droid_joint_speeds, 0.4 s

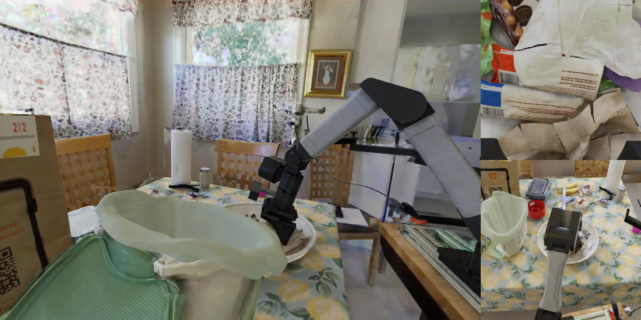R joints -26 129 82 -30 -6 -25, 372 -181 39, 25 0 -97, 0 -100 0, 41. Camera 423 456 405, 14 -97 -22, -99 -16 5

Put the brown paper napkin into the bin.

[0.00, 0.00, 0.00, 0.01, 0.01, 0.00, 1.00]
